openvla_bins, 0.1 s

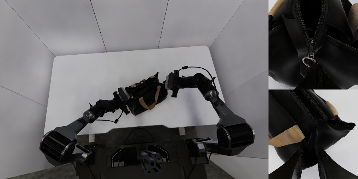R 174 -27 860, -56 5 83, 14 -98 15, 20. L -26 64 893, 61 -11 78, 54 78 -31, 0. Camera 991, -1 -36 -93

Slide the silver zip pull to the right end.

128 128 128 128 128 128 0 129 127 128 128 128 128 0
